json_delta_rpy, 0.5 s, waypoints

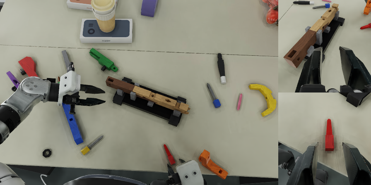R 158 -102 29, 71 44 -56, 52 -85 -1, 30. L 297 119 101, 18 -93 -33, -98 -19 -1, 22. Camera 62 -18 683, 41 6 -91, 14 -99 0

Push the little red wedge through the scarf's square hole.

{"right": {"position": {"x": 9.0, "y": 5.5, "z": -20.8}, "rotation": {"roll": 0.1, "pitch": 0.3, "yaw": 0.0}}, "left": {"rotation": {"roll": -0.1, "pitch": 0.0, "yaw": -0.1}, "grip": 0.28}}
